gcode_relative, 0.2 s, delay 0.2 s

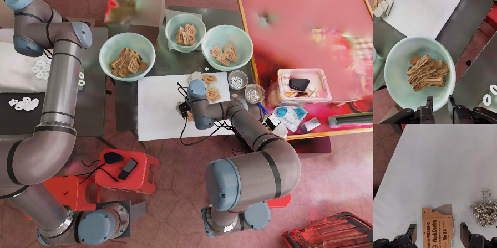R 491 -108 37, 0 0 -100, 92 40 0, 66. L 751 356 311, 20 -25 -95, -55 77 -32, 25. Camera 108 -6 1108, 29 -6 -95, -8 -100 4

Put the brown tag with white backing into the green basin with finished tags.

T1 G91 G1 X-0.3 Y0.8 Z-2.0 A0.0 B0.0 C0.3 S66.1
